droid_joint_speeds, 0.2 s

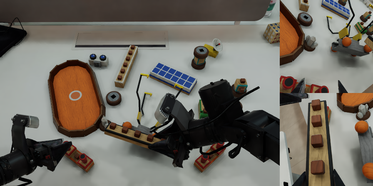R joints 29 84 59 -24 -42 -18, 270 -26 155, 10 81 -57, 89 -33 -32, 31. L joints 4 55 24 -3 41 -7, 281 204 127, 65 -62 -44, -41 -77 48, 39. Camera -1 3 698, 61 1 -79, 0 -100 -2

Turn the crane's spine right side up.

[0.02, 0.41, -0.56, 0.71, -0.04, -1.18, 0.79, 0.49, 0.09, -0.46, 0.29, 0.10, 1.39, 0.57]
